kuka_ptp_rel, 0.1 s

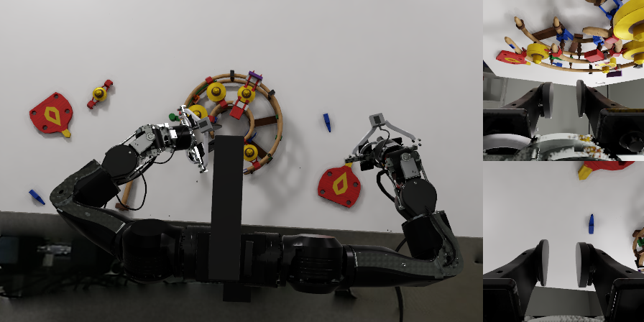R joints 7 67 -22 100 66 3 -53, 288 -307 150, 45 11 -88, -26 97 -1, 30. L joints -31 -47 59 100 -48 -25 24, 285 55 142, 29 -76 -58, 92 40 -6, 30. Camera 10 -17 1560, 15 1 -99, 7 -100 0

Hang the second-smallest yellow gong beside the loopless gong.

R: GRIP(31.4)
L: PTP_REL {A1 -2.42, A2 1.55, A3 3.41, A4 -0.52, A5 1.28, A6 -2.01, A7 -2.32}
L: GRIP(31.7)
